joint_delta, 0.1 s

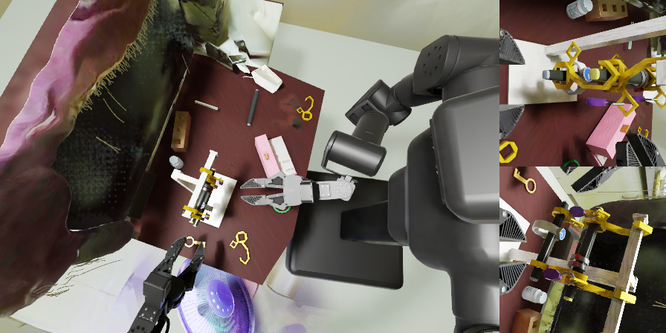R joints -1 -21 53 -142 -27 52 -62, 377 13 180, 93 14 -35, 21 -96 17, 22. L joints -62 48 -69 -65 33 -7 -78, 497 177 142, -13 -78 -61, -99 17 -1, 43. Camera 348 126 859, 4 -25 -97, -99 -17 0

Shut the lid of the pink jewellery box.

R482530397439376675523501 L500500500500500500500501
